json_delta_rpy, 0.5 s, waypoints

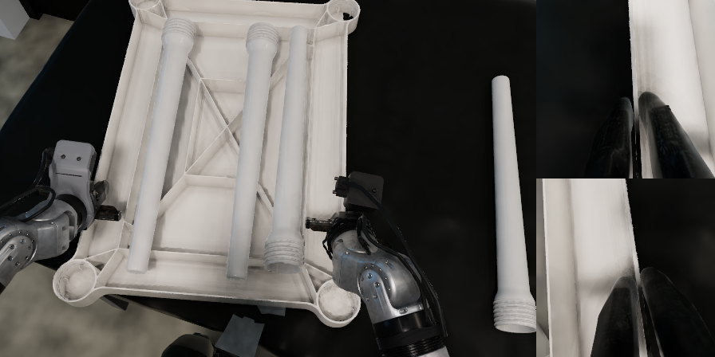R 358 -52 32, 58 17 -80, 28 -96 0, 3. L 277 308 31, 63 20 -75, 28 -96 -3, 3. Camera 89 -38 714, 39 15 -91, 35 -94 0

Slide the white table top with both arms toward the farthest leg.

{"right": {"position": {"x": 32.7, "y": -127.7, "z": 14.6}, "rotation": {"roll": 0.3, "pitch": -1.1, "yaw": -6.0}, "grip": 0.00}, "left": {"position": {"x": 72.3, "y": -120.0, "z": 14.8}, "rotation": {"roll": 0.3, "pitch": -0.8, "yaw": -6.1}, "grip": 0.00}}
